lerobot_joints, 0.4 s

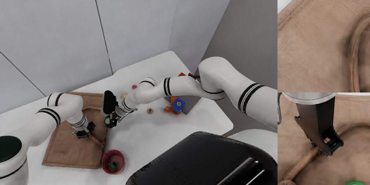R joints 70 111 -150 -43 -90 -32 155, 410 69 48, 22 47 -85, 91 -42 0, 41. L joints -73 -97 -16 -38 -99 57 128, 400 178 35, 3 4 -100, 27 -96 -3, 13. Camera 103 65 776, 45 -23 -86, -46 -89 0
{"right_j1.pos": 69.9, "right_j2.pos": 110.5, "right_j3.pos": -149.8, "right_j4.pos": -43.2, "right_j5.pos": -90.2, "right_j6.pos": -32.4, "right_j7.pos": 155.1, "right_grip.pos": 70, "left_j1.pos": -73.0, "left_j2.pos": -96.6, "left_j3.pos": -15.8, "left_j4.pos": -38.5, "left_j5.pos": -98.5, "left_j6.pos": 57.4, "left_j7.pos": 128.3, "left_grip.pos": 21}

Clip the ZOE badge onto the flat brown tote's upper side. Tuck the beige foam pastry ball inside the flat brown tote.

{"right_j1.pos": 69.9, "right_j2.pos": 110.7, "right_j3.pos": -149.2, "right_j4.pos": -43.3, "right_j5.pos": -90.1, "right_j6.pos": -31.3, "right_j7.pos": 154.7, "right_grip.pos": 50, "left_j1.pos": -72.8, "left_j2.pos": -97.2, "left_j3.pos": -17.3, "left_j4.pos": -37.5, "left_j5.pos": -100.1, "left_j6.pos": 58.1, "left_j7.pos": 130.7, "left_grip.pos": 0}
